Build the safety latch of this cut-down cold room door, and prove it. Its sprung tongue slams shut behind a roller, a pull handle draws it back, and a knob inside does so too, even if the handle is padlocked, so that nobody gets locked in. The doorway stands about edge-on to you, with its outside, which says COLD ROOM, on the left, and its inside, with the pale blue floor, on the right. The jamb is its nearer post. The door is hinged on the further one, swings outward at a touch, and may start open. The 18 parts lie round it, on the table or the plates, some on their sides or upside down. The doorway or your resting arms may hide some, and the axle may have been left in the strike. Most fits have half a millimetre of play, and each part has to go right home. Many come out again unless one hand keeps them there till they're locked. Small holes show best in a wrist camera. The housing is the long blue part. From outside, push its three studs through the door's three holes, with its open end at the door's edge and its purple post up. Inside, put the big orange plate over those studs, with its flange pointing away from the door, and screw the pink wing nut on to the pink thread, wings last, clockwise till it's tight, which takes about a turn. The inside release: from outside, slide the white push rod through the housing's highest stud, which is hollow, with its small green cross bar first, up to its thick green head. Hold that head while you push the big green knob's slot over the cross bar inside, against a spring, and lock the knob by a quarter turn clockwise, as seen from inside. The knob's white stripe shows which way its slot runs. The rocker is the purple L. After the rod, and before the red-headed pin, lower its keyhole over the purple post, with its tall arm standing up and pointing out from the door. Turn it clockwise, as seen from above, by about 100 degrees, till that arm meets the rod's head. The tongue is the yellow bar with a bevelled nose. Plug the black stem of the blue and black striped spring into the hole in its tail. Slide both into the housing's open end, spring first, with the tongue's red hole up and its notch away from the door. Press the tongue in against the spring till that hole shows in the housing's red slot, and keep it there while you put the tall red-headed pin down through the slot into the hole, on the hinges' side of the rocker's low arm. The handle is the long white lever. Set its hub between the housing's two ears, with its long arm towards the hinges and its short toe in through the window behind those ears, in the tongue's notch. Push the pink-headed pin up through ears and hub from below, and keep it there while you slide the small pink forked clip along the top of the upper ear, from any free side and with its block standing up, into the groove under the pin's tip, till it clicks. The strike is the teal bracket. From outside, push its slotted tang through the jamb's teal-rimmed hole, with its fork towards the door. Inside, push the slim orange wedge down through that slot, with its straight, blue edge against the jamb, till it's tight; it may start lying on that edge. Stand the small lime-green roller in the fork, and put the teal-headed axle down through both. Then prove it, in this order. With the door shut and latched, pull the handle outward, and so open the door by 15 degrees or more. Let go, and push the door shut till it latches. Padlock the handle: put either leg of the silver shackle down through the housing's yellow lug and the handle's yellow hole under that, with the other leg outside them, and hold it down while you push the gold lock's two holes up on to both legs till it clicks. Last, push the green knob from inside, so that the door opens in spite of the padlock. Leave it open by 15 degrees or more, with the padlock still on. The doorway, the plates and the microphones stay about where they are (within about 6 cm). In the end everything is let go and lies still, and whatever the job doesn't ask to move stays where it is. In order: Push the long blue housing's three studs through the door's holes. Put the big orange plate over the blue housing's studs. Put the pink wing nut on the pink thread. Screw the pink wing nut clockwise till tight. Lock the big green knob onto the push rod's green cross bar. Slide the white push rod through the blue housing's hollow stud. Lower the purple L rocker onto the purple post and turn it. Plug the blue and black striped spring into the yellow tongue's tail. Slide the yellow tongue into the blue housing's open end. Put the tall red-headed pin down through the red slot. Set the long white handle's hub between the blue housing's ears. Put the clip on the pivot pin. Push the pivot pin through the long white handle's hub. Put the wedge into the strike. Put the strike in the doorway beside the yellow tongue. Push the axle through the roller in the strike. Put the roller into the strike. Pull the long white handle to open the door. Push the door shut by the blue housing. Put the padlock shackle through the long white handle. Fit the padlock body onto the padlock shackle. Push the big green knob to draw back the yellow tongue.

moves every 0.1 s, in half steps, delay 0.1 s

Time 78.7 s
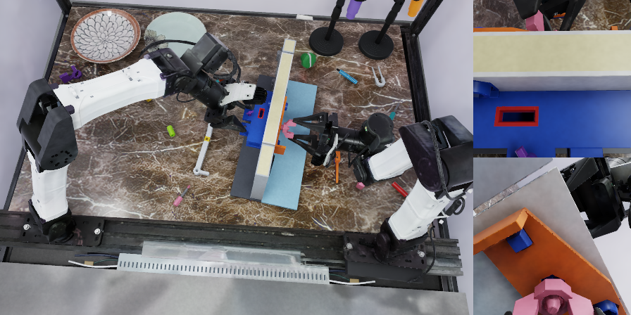C567 R540695352402500520509413548047 L514693355569570486479500402059

R490502500373498526490
R490500500353498531490
R492500502343500534490
R492498502339500534490
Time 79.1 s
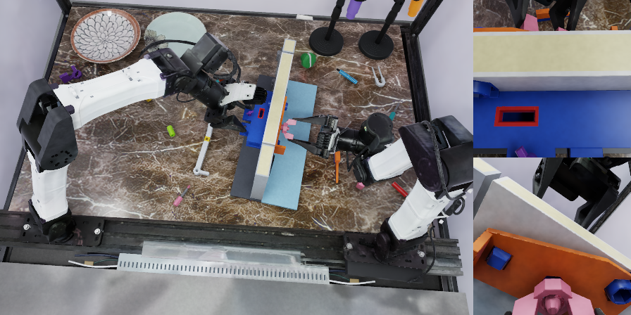C567 R539695352402500520517451585047 L514693355569570486479500402059

R492498502337500534490
R494498504337500534490
R494498504336500536490
R494498504336500536490
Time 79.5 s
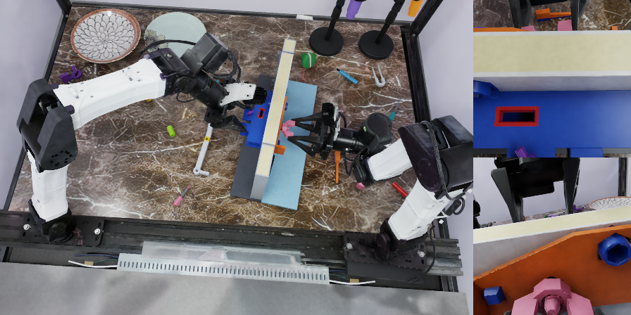C567 R539695352402500520520525595047 L514693355569570486479500402059

R494498504336500536490
R496498506337502534490
R496498506337502534490
R496500506337502534490
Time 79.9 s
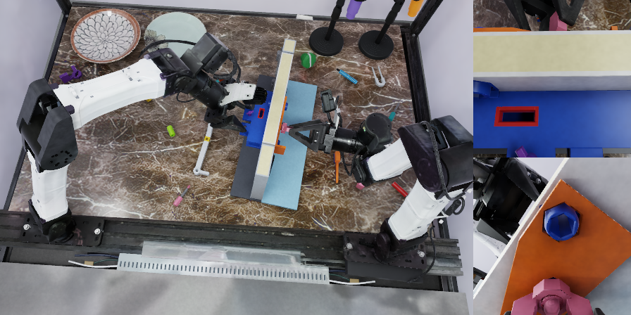C567 R539695352402500521510586549047 L514693355569570486479500402059

R496500506381500526490
R496500506423500516490
R496502506460502508490
R496502506480502505490
